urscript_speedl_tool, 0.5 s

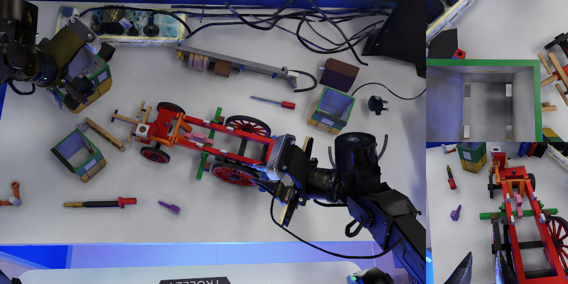R 126 717 235, -81 50 30, 35 1 94, 25. L -220 716 419, 32 88 35, 71 2 -70, 70. Camera 856, 5 92 38, 100 -6 0

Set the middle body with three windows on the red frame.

speedl(in_tool([-0.066, 0.035, 0.011, 0.06, -0.01, -0.04]), a=5) # right
rq_move(184) # right
speedl(in_tool([0.086, 0.071, 0.002, -0.19, -0.01, 0.36]), a=5) # left
rq_move(172) # left
